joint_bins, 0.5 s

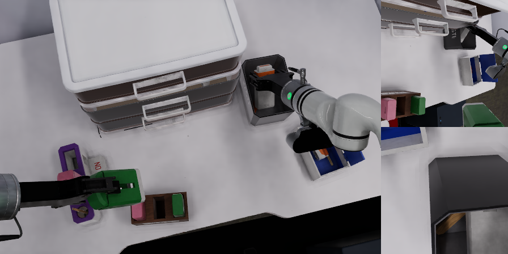R joints 36 88 -150 -67 14 25 -96, 491 -219 98, 64 15 -75, -4 99 16, 44. L joints -24 -59 96 101 -118 -79 -28, 262 138 364, -1 -71 -71, -1 -71 71, 33. Camera 159 27 978, 27 -6 -96, -21 -98 0

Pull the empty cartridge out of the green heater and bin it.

126 133 129 136 124 123 128 222 128 128 128 128 128 128 128 0
